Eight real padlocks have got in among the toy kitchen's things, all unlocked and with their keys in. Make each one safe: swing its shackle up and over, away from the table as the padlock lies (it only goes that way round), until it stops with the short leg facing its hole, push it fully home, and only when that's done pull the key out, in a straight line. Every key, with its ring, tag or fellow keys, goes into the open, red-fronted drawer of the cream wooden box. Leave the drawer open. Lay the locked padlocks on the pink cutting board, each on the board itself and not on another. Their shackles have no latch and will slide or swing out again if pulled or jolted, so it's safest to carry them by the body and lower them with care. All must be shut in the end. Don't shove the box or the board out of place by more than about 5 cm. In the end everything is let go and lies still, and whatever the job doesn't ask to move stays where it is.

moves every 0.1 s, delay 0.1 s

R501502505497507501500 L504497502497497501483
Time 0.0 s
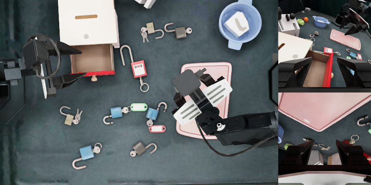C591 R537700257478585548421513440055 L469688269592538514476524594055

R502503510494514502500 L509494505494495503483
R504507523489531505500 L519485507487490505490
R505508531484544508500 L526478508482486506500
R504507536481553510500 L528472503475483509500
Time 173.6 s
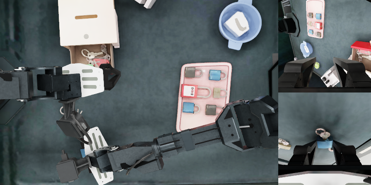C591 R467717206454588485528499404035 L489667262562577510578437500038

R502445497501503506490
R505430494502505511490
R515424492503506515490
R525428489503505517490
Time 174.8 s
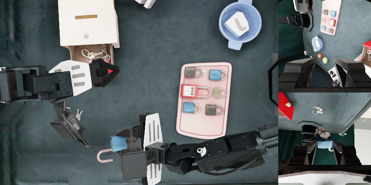C591 R495669228418558501502504400035 L490655259576564511564423504038

R540492551497505509490 L502507447497514489500
R541498544498503507490 L504506457497512490500
R531502530498502505490 L506504476498507493500
R522504519499501503490 L506505487498504496500
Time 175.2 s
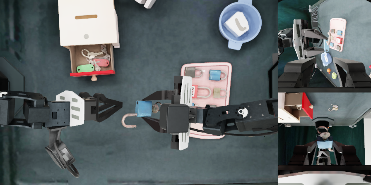C591 R508666244414550503496500400035 L493656245584554498554416498038

R509505507 L503507494
R502504501 L500506496
R498503499 L499506497
R497503499 L499506497
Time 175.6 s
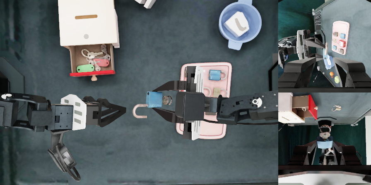C591 R512666248413548503496499400035 L494656243586551496551414497038

R497503499 L498505497
R496504500 L498505498
R497503499 L498503497
R497503499 L499503498
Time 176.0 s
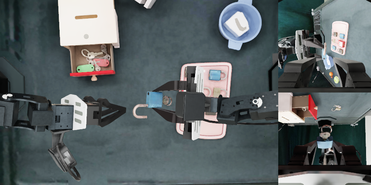C591 R512667248413548503496499400035 L494657243585552496552414497038

R497501500 L499502499
R498500500
R498499500
R499497500
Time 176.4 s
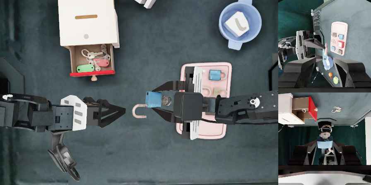C591 R512668248413549503496499400035 L494657242585552496552415498038

R499497500
R499498500
hold
hold
hold
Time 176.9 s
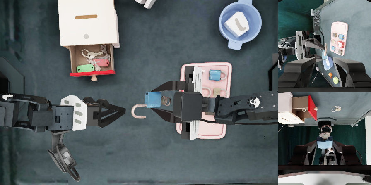C591 R511667248413549503496499400035 L494657242585552496552415498038

L508505499502501500494
L516510498504502499494
L522513498506503499489
L523512498506503499489
L519507498503502499489
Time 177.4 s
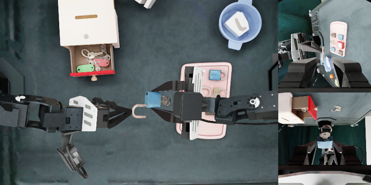C591 R511667248413549503496499400035 L499662241585553495552415492027

L515502501501500498489
L510498502501499498489
L506497503500499499491
L504495502494496500493
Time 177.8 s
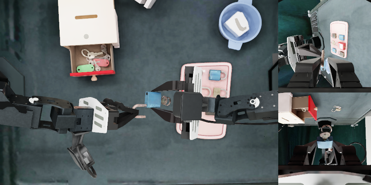C591 R511667248413549503496499400035 L502664241585553496552415489011

L504494502489493500495
L504493503473482502495
L504492504459474504500
L504492505451469505500
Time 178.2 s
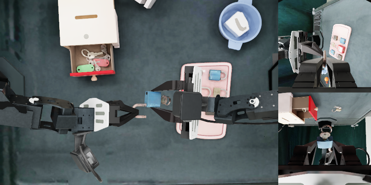C591 R511667248413549504496499400035 L503662240586552495551418524004

L505492507447467505500
L504495508445466506504
L503497509445466507500
L502498510445466507500
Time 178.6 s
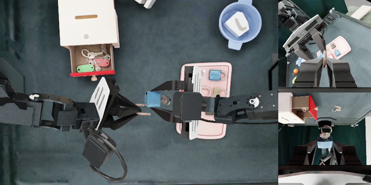C591 R511667248413549503496500400035 L505659241586550495533453582004

L501500510445467507500
L500502510445467507500
L500504509445467507500
L498505507446467506500
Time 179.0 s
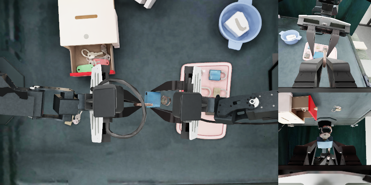C591 R511667248413549503496499400035 L506658245586550495492523597004

L497506507446467506500
L496507505448469506500
L495507504450470506500
R500499502 L495506502456474505500
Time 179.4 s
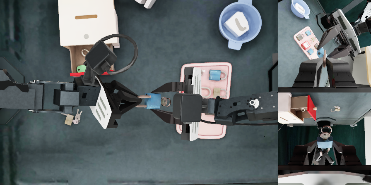C591 R511667247413549503497499400035 L506660248586551496457577547004

R501499502 L496504501462478503500
R501499502 L497503499474484502500
L498502498482489501500
L500503498491495501500
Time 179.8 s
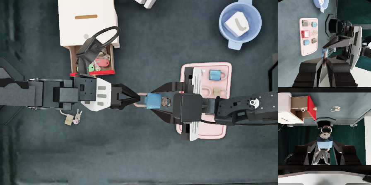C591 R511667247413549503496499400035 L505661249586551496449586496004

L503503498497498501504
L505505497
L507506498
L506505497
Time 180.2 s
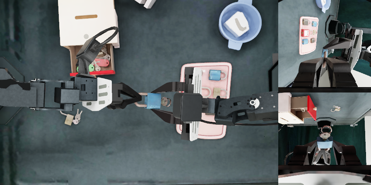C591 R511667247413549503496498400035 L506662249586550497450586491005

L505505498
L503504498
L503503497
R499498501 L503502497
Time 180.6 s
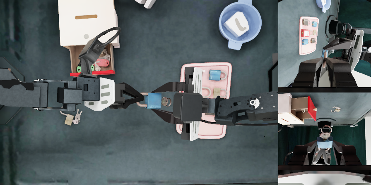C591 R512668247413549503496499400035 L507663249586550497449586490005

L503502498
R499497501 L502502497
R499498501 L502502497
L503501497
R499498501 L502502497
R499498501 L503501497
R499498501 L502502497
R499498501 L502502497
R499498501 L502502497
R499498501 L502502497
L502502497
L502502497
R499498501 L502502497499501500536
R499498501 L502502497499501500536
